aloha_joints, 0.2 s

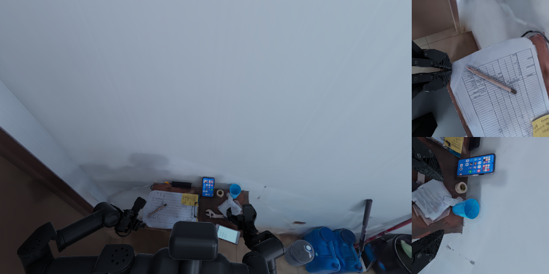R joints 23 -17 -18 -161 -51 78 -23, 370 -221 147, 79 12 -60, 15 -99 -1, 95. L joints -72 97 -96 -135 101 49 30, 257 331 29, 23 -9 -97, -38 -93 0, 0. Camera -52 -37 1257, 64 3 -77, 8 -100 3
[-1.253, 1.692, -1.674, -2.362, 1.765, 0.860, 0.520, 0.00, 0.397, -0.288, -0.308, -2.806, -0.895, 1.368, -0.399, 1.00]

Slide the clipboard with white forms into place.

[-1.257, 1.694, -1.673, -2.365, 1.765, 0.861, 0.520, 0.00, 0.397, -0.288, -0.308, -2.806, -0.895, 1.368, -0.399, 1.00]
